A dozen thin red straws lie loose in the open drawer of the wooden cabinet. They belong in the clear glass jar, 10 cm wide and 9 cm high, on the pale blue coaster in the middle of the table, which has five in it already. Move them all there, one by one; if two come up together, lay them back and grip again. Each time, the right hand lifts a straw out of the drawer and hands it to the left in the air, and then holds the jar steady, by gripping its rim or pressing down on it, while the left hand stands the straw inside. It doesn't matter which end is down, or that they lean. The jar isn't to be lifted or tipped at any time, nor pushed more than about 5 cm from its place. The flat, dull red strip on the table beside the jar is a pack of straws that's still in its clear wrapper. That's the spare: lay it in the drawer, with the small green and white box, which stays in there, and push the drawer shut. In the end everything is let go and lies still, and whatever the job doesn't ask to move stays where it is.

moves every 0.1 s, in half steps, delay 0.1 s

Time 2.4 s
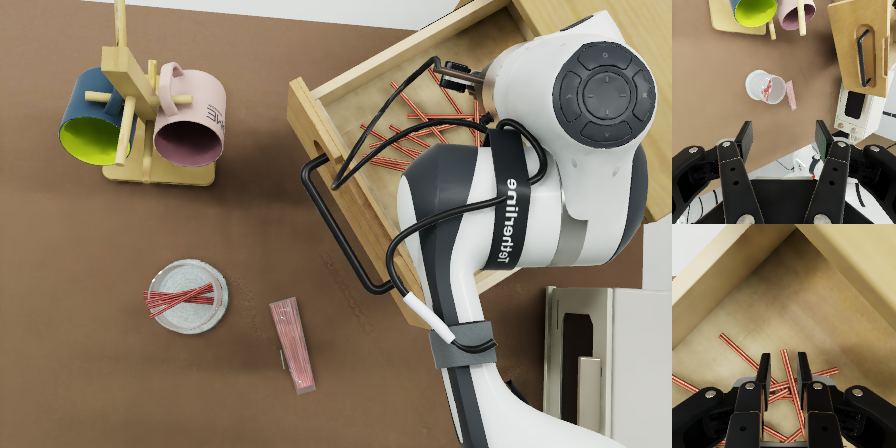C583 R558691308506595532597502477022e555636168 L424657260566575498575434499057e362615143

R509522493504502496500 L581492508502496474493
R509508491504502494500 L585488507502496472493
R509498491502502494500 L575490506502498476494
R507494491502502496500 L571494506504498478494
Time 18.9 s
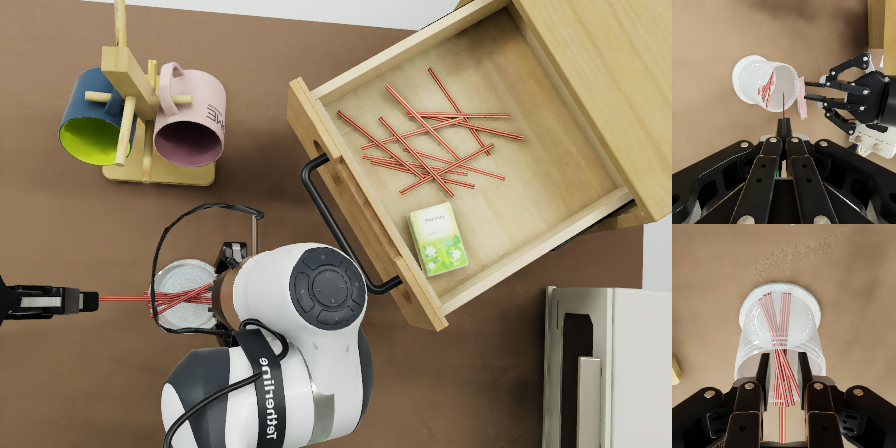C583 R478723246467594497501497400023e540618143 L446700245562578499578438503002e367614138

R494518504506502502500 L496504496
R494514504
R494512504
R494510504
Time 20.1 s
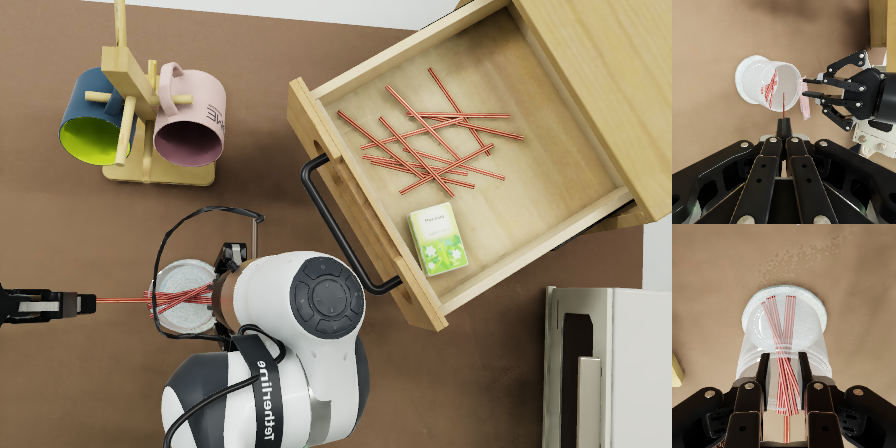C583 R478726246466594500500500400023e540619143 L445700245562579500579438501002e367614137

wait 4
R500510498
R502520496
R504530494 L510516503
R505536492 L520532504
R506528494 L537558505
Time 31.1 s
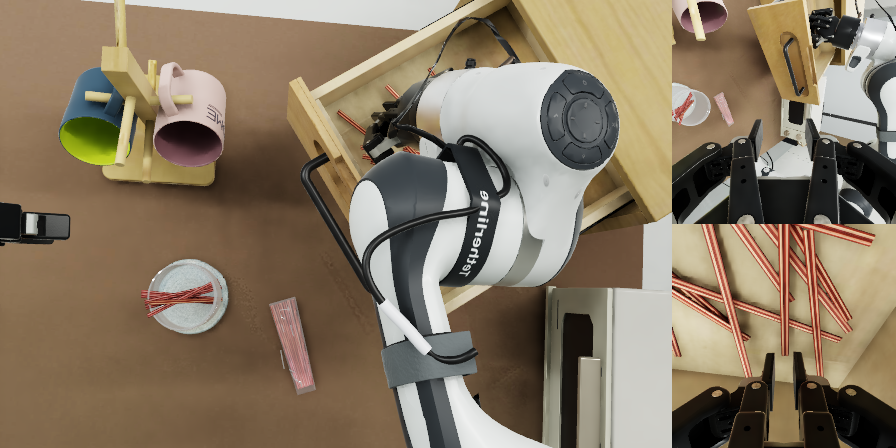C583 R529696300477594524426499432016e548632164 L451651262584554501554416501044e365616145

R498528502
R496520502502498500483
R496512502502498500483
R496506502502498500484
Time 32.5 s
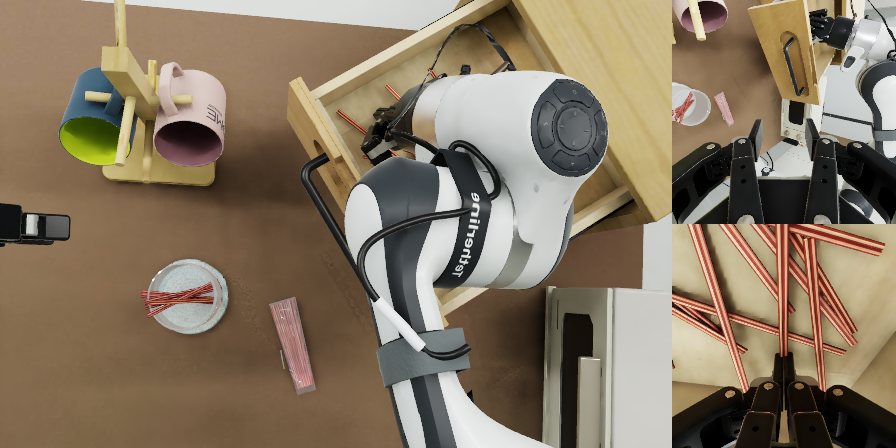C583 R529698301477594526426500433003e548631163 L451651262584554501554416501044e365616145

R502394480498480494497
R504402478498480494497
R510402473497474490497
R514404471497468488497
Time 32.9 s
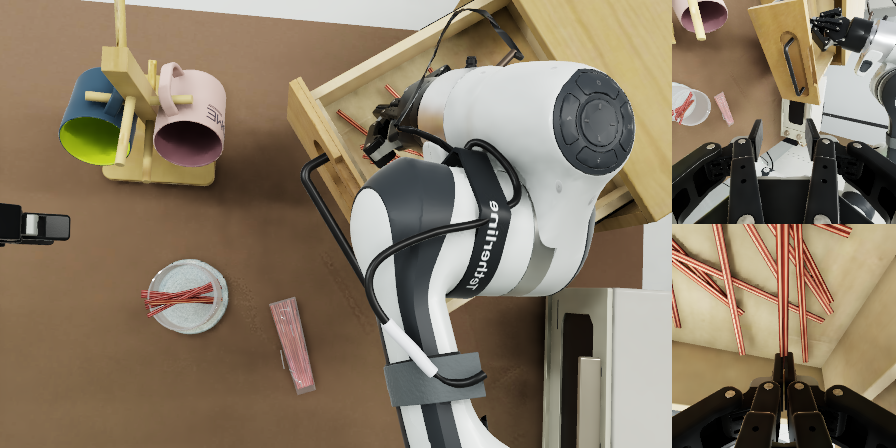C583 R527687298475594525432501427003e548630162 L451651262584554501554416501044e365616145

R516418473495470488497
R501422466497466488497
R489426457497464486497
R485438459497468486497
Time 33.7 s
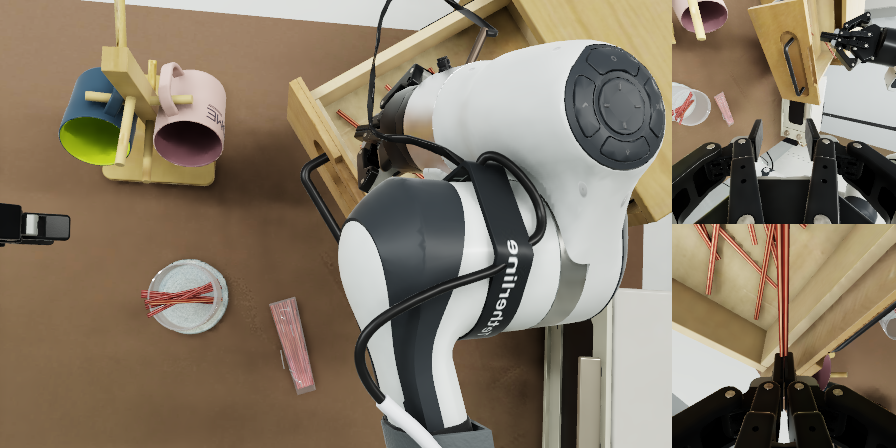C583 R519670288474595517461506408003e548628159 L451651262584554501554416501044e365616145

R504482478518400476497
R519486486526372474497
R523488492530360474497
R526486496532354473497
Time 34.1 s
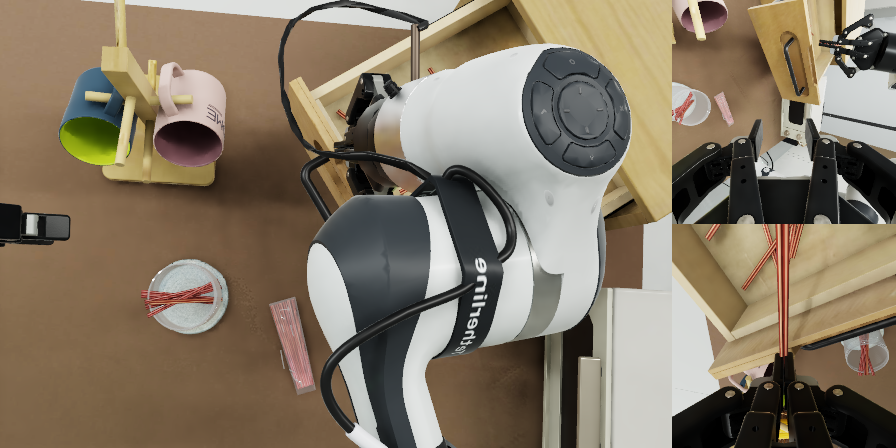C583 R515669284475596515520520404003e547627158 L451651262584554501554416501044e365616145

R526486498534352471497
R524488500534354471497
R522488500524394478497
R522488502524394478497
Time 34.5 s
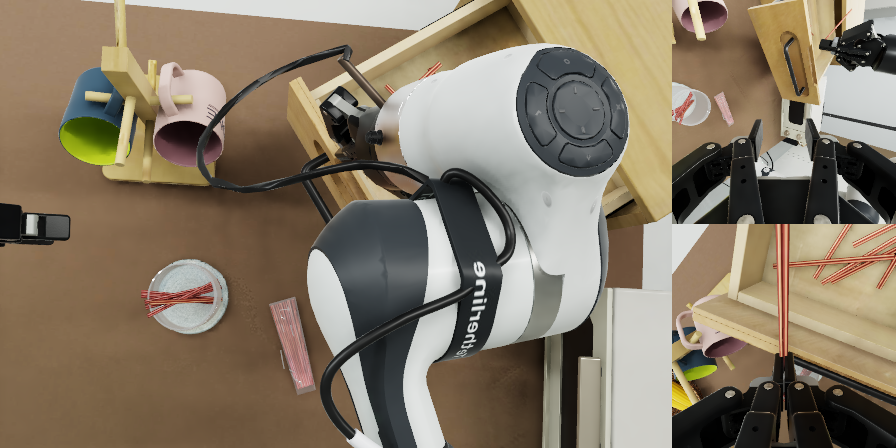C583 R515668284475596514575528441003e548627159 L451651262584554501554416501044e365616145

R524488504526382478497
R527488506532366475497
R527490506534358473497
R527490508536354473497
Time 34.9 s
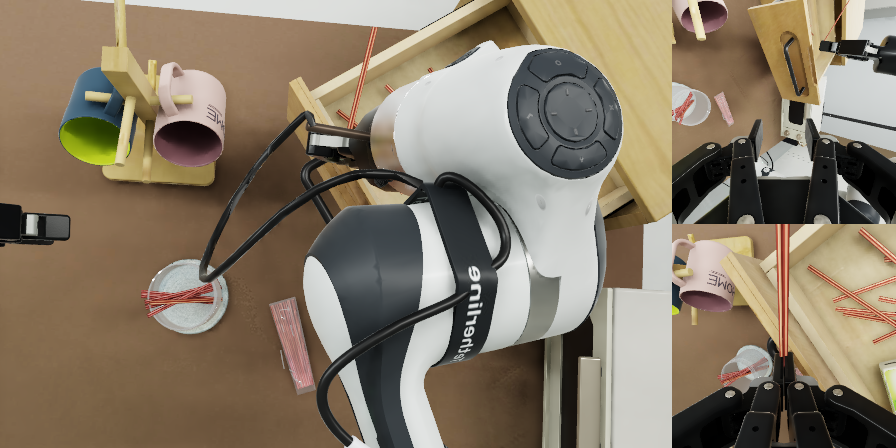C583 R515668283475596513597525501003e549627158 L451651262584554501554416501044e365616145

R527492510536356475497
R525492512526396480497
R527494514528394480497
R502494498521416482497
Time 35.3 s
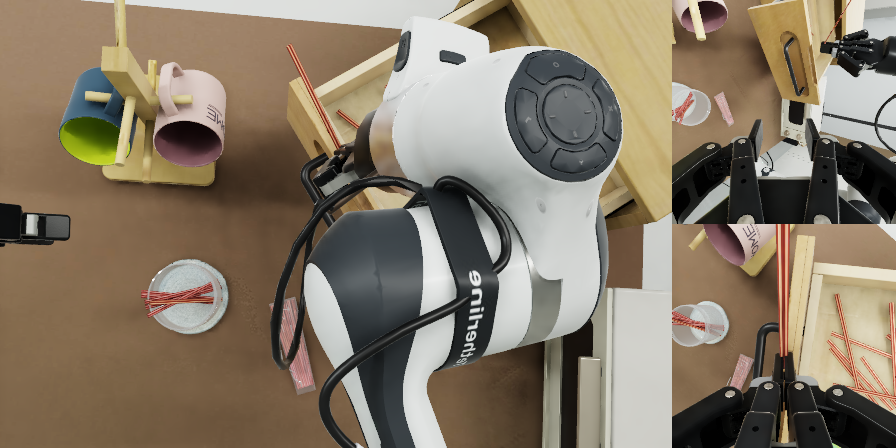C583 R515668282476596512570509571003e550627158 L451651262584554501554416501044e365616145

R476492482515432485497
R472492476509454489497
R463492467505462490497
R463492459505464488497
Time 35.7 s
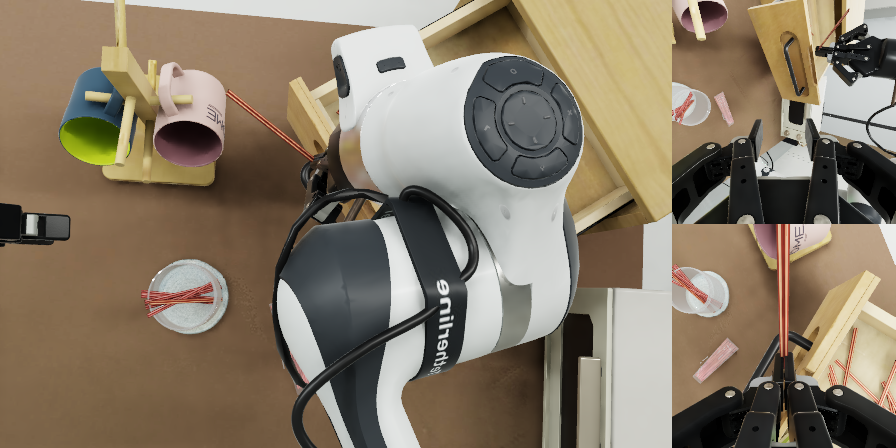C583 R508668279475596509546504589003e550627158 L451651262584554501554416501044e365616145

R471492464503470488497
R469496458503470488497
R466500455503468488497
R477502460501472490497
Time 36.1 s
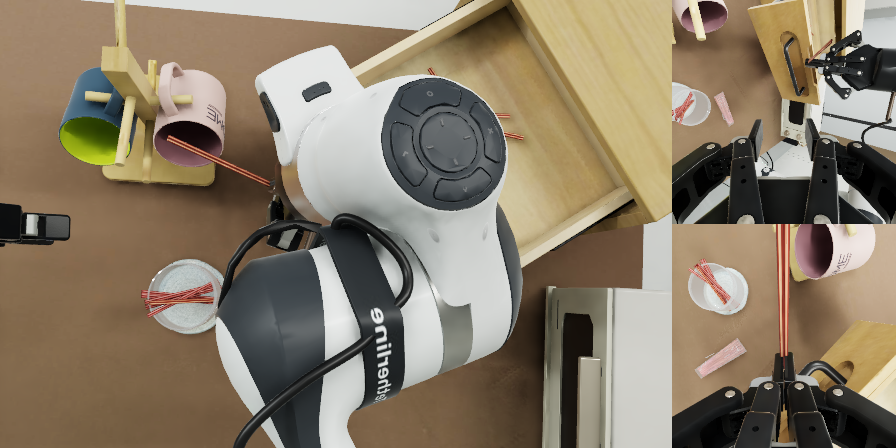C583 R497669273475597506528502596003e547625156 L451651262584554501554416501044e365616145

R477506462501472490497 L512508499
R479506466503472490497 L522514498
R484508469503474490497 L528518498
R496502480503484492497 L522514500
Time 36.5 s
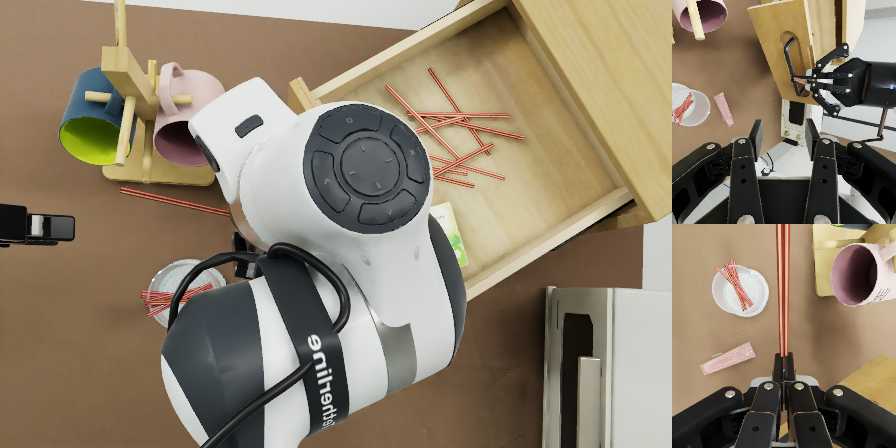C583 R488672266475597501512502599003e546624154 L452652261584554501554416501044e366616145

R503500488503486492497 L524516502
R507498493505488492497 L524518504
R508498495506490494497 L526520504
R508498497506492494497 L527520506
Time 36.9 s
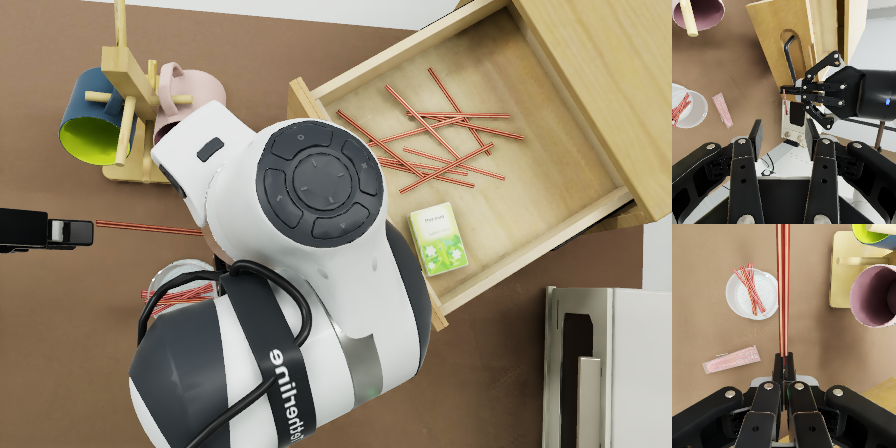C583 R483674262476597498502502600003e545624153 L456654261584555501555416500044e366616145

R514494503506496494497 L525518506
R521490508506500494497 L523516508
R525486512506502494497 L523514508
R527484514506504494497 L523514506
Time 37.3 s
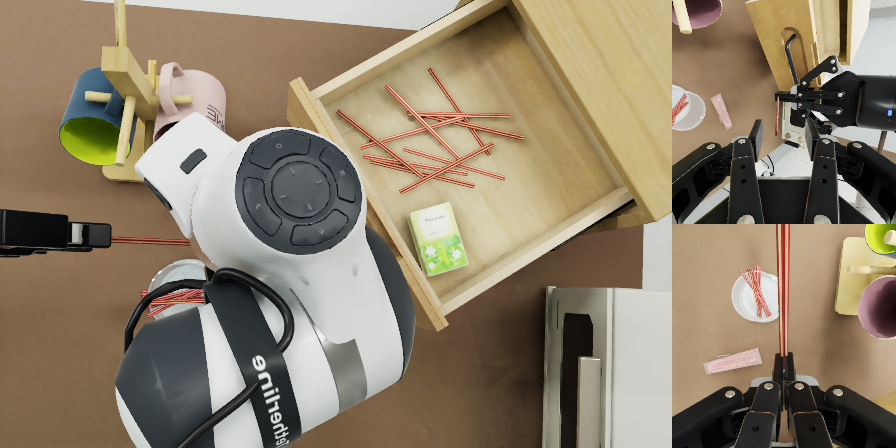C583 R481675261477597497498503600003e544623153 L459656261584555501555416501044e367616146

R527484514506504494497 L521512506
R527484514506504494497 L515508507
R523486512506504496497 L511506507
R517488511 L507504507
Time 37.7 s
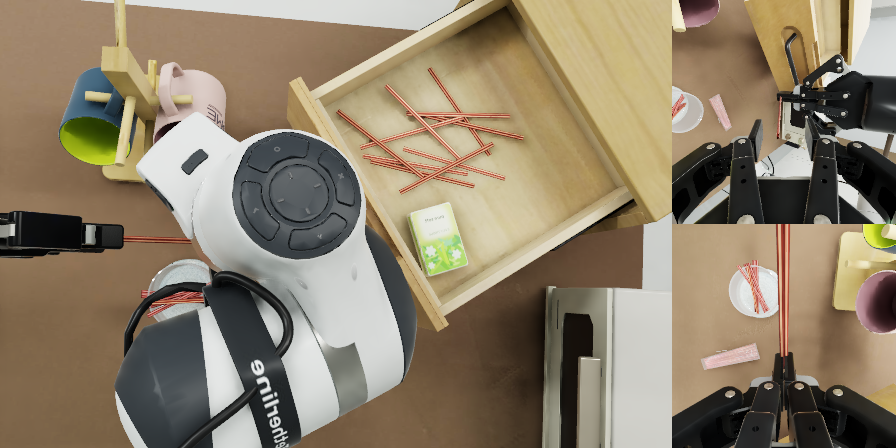C583 R483675261479598498498501600003e544623152 L461658260584555501555416501044e368617146

R511492507 L507502507
R504498506 L507502507
L507502507
R498502502 L505502508
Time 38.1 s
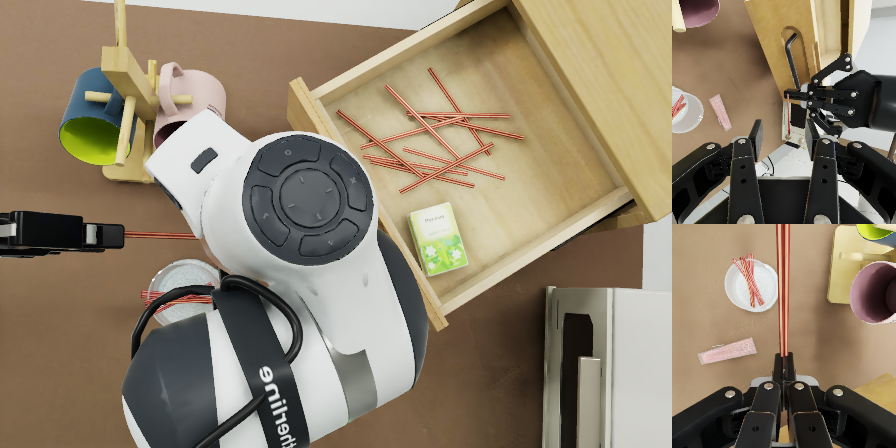C583 R485673262480598500499500600003e545623152 L461658261584555501555416501044e368617146

R496502502 L504500506
R496502502 L502496506
R496502502 L502494506
R496502502 L502494504
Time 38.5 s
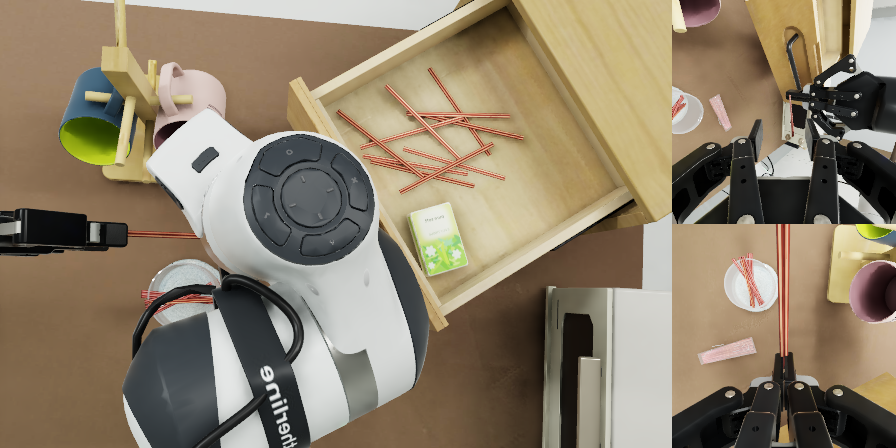C583 R485673262480598500499500600003e545623152 L461659261584555501555416501044e368617147

R496502502 L500496502
R496502502
R496502502
hold
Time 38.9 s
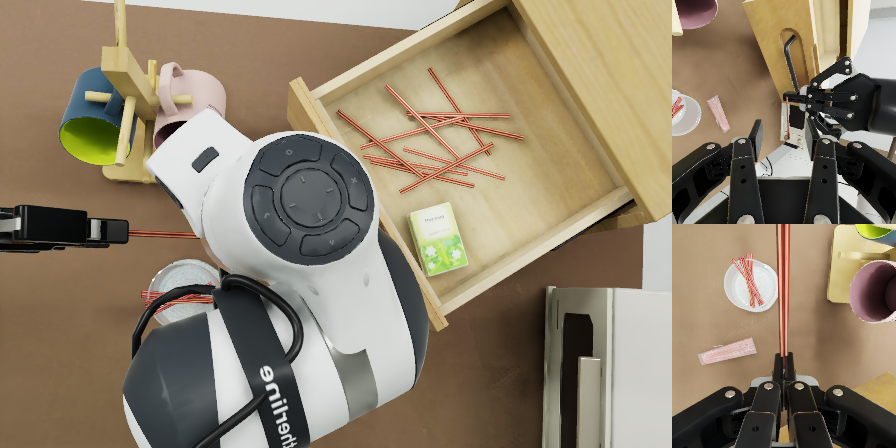C583 R485673262479598500499500600003e545623152 L462658262584554501554416501044e368617148

hold
hold
hold
hold
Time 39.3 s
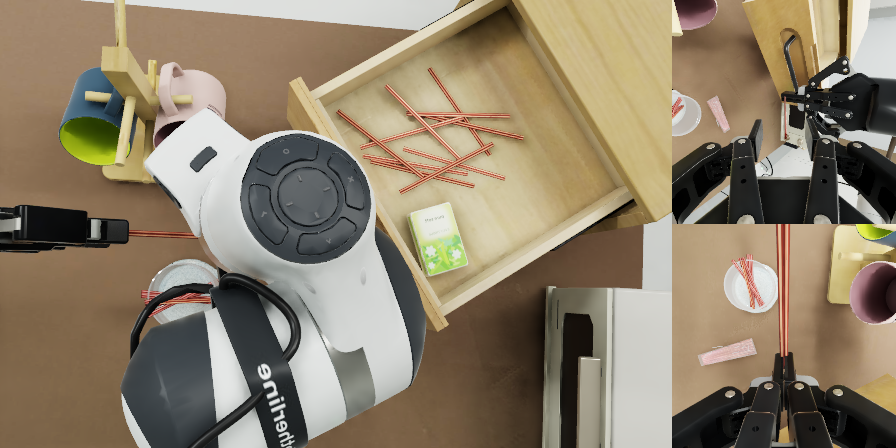C583 R485674262479598500499500600003e544623152 L462658262584554501554416501044e368617148

hold
hold
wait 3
L500500498498502500460
L500500498498502500460
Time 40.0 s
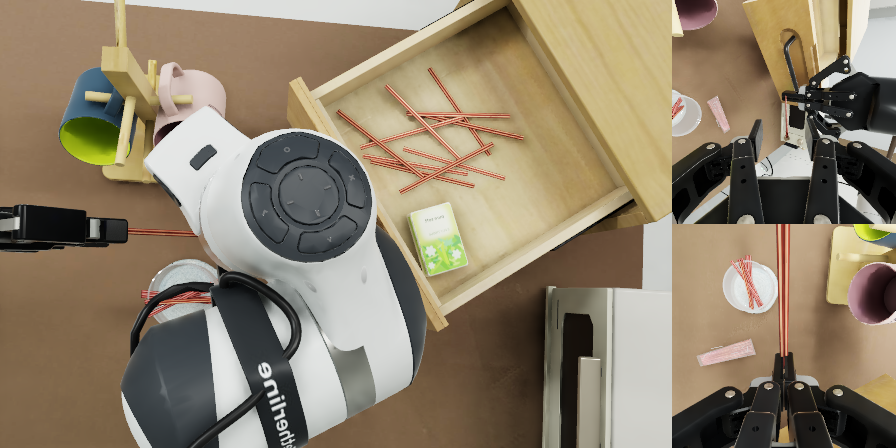C583 R485674263479598500499500600003e544623152 L462658262584554501554416501044e368617148

L500500498498502500460
L500500498500500500471
L500498500500500500486
hold
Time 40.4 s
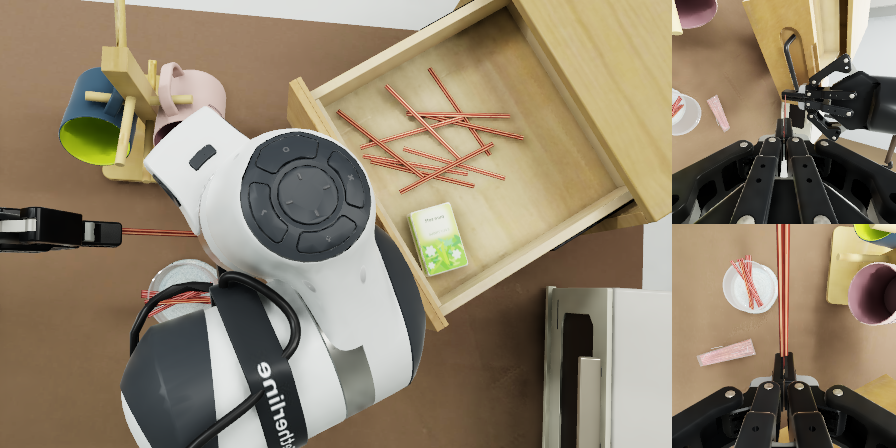C583 R485674263479598500499500600003e544623152 L462658261584554501554416501003e368617148

hold
hold
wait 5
R502500498498500500520
R502500498498500500520
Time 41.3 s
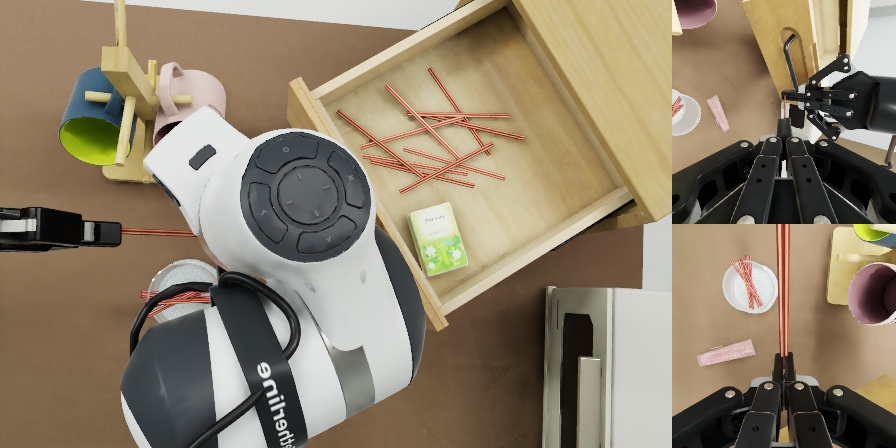C583 R485674263479598500499500600003e544623152 L462658261584554501554416501002e368617148

R502500498498500500520
R502500498498500500508
hold
hold
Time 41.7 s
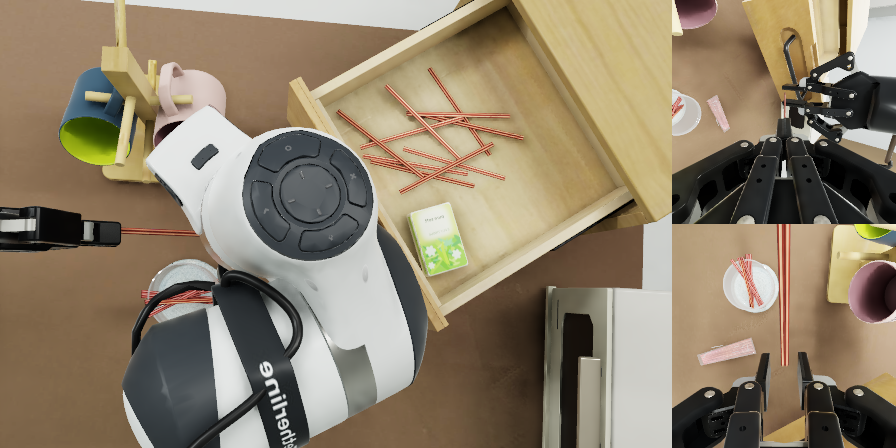C583 R485674263479598500500500600023e544623152 L461658262584554501554416501002e368617148

hold
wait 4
R496512494 L478514496500500506497
R493526491500500502500 L457526493499500510497
R491546483500500504500 L443550485499500516497
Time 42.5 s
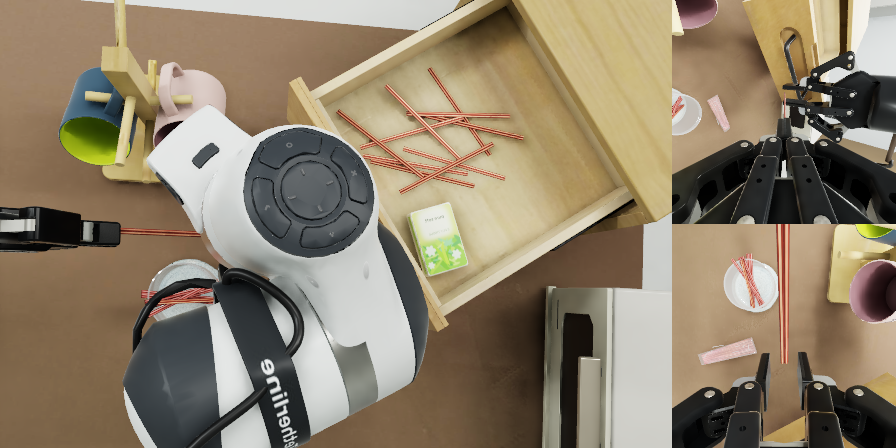C583 R485674263480598499499501600023e544623153 L460659262584555500555416501002e367617148

R488564477500500506500 L438570475500500520497
R488566477503500508500 L445572468501500518497
R491574469505500508500 L456576457501500518497
R495580462505500508500 L464582453504498520497
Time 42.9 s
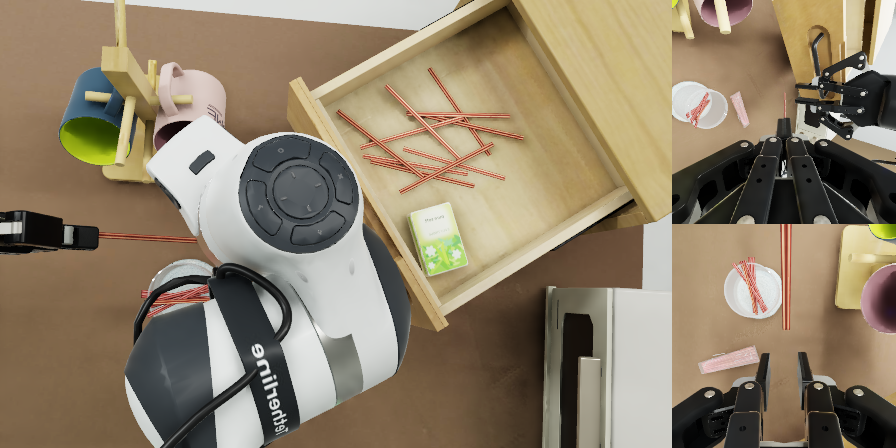C583 R483682261478597497500503600023e545623152 L454667261580561499561420502002e367617147

R499580456507498507500 L468582452504498520497
R500586452507498509500 L470586454506496522497
R500588448507498509500 L476588454508496521497
R502586448507498507500 L482588455508496521497
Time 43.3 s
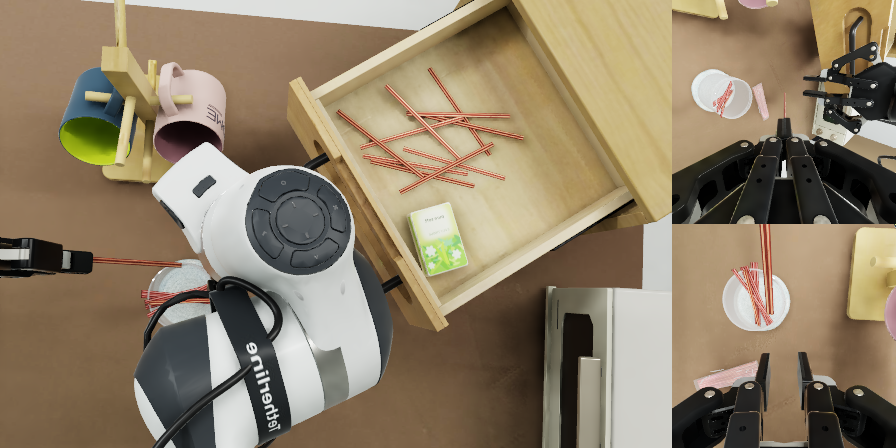C583 R480694258474597497500503600023e545621149 L450679255574567497567426502002e367616144

R502588446507498507500 L485584457508496521497
R500588446507500507500 L485580459508498519497
R502584446507500507500 L483572463510498519497
R507558457506500506500 L486548473509496513497
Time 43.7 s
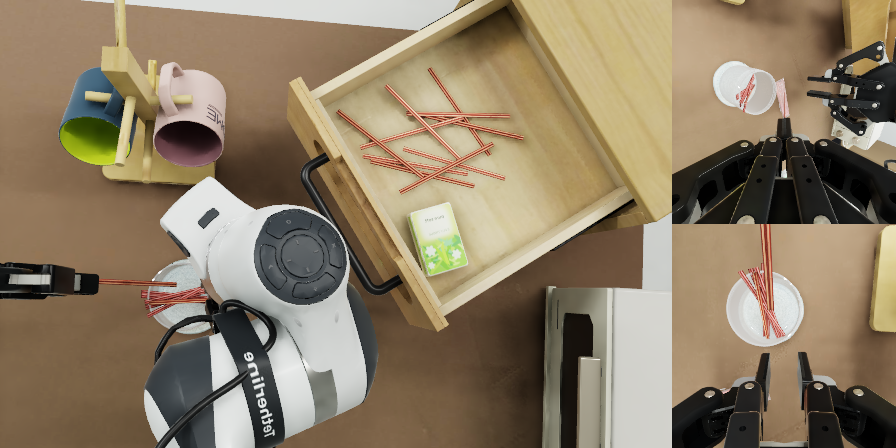C583 R478708253471596497500503600023e545620147 L448692250568573497573432502002e367615142

R509550465508500505500 L486536477509496511497
R512542473508500505500 L488528481509498509497
R512542475508498505500 L489526483509498509497
R512540477506498506500 L491526485509498509497
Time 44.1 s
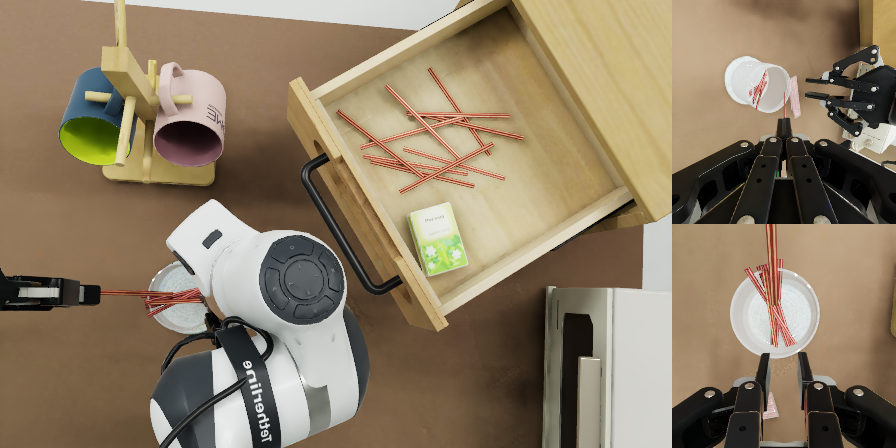C583 R477717249469595497500503600023e545619146 L447697247565576497576435502002e367615141

R511532481506500506500 L491522487509498509497
R509526485506500504500 L493516489509498507497
R509524489508500503500 L493508491508498505497
R507522491508498503500 L493504493508496505497
